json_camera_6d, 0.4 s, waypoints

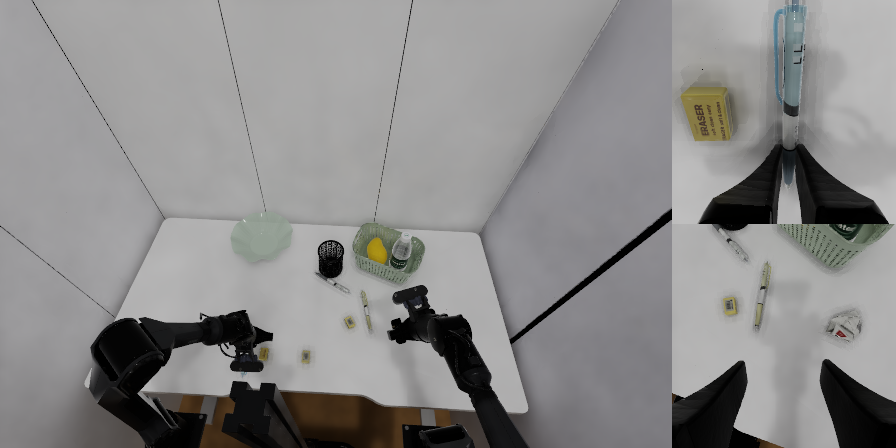R 176 246 811, -15 21 97, 96 -22 20, 59. L -253 334 942, -14 44 89, -99 -8 -11, 10. Camera 965, 2 -63 -78
{"right": {"position": [0.176, 0.246, 0.811], "rotation": [-0.254, -0.953, 0.164, 0.955, -0.220, 0.197], "gripper": 0.059}, "left": {"position": [-0.253, 0.334, 0.942], "rotation": [-0.025, 0.893, -0.450, -0.991, -0.083, -0.110], "gripper": 0.010}}

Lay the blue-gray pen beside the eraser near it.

{"right": {"position": [0.156, 0.245, 0.828], "rotation": [-0.304, -0.920, 0.246, 0.941, -0.249, 0.231], "gripper": 0.051}, "left": {"position": [-0.257, 0.334, 0.941], "rotation": [-0.032, 0.889, -0.456, -0.988, -0.097, -0.119], "gripper": 0.025}}
